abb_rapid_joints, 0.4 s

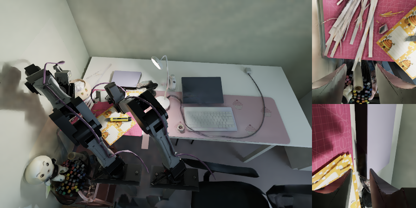R joints 45 122 72 16 16 -64, 440 197 60, 76 37 -54, 58 -1 81, 26. L joints 50 100 92 -63 19 42, 261 399 173, 45 3 -89, 9 -100 1, 43. Camera -163 -49 856, 55 4 -83, 8 -100 1
T_ROB_R: MoveAbsJ [44.9,122.0,72.3,15.6,16.2,-64.1], vmax, fine, tool0;
T_ROB_R: g_MoveTo 25.6;
T_ROB_L: MoveAbsJ [49.9,99.7,92.0,-63.4,19.3,42.2], vmax, fine, tool0;
T_ROB_L: g_MoveTo 43.2;

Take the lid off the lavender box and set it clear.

T_ROB_R: MoveAbsJ [44.3,126.8,77.4,18.4,13.9,-67.4], vmax, fine, tool0;
T_ROB_R: g_MoveTo 25.4;
T_ROB_L: MoveAbsJ [49.9,99.5,92.2,-63.2,19.1,42.2], vmax, fine, tool0;
T_ROB_L: g_MoveTo 43.4;
